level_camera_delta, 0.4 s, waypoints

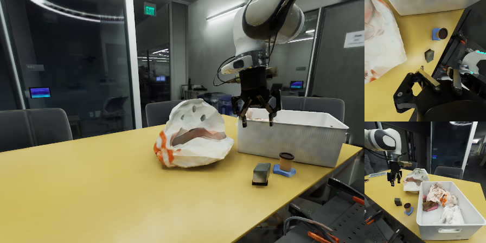R 231 154 529, 12 98 -19, 80 -20 -56, 70. Camera 341, 0 25 97, 100 1 0

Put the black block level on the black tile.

done
